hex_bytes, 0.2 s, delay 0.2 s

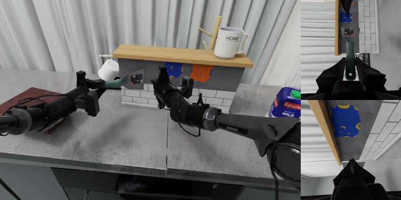R 24 305 559, -36 4 93, 4 100 -2, 0. L -173 314 530, 53 4 85, -2 100 -4, 26. Camera 503, 1 58 82, 100 -2 0

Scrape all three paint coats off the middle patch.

7F980A8077E67D97BEFFF8097F880780580980AFFF
